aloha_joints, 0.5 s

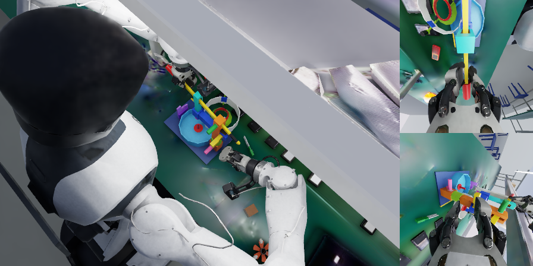R joints 28 -17 -50 -103 -125 18 -58, 302 -193 187, -17 84 -52, -14 50 85, 33. L joints -60 -76 44 -102 -31 -32 -55, 356 62 314, -1 -3 -100, -100 1 0, 8. Camera 54 -318 1131, 24 25 -94, 71 -70 0
[-1.050, -1.334, 0.770, -1.781, -0.549, -0.556, -0.953, 0.07, 0.495, -0.305, -0.869, -1.798, -2.185, 0.315, -1.015, 0.27]

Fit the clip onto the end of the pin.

[-1.050, -1.334, 0.770, -1.781, -0.549, -0.556, -0.953, 0.00, 0.476, -0.569, -0.850, -1.620, -2.368, 0.357, -1.044, 0.28]
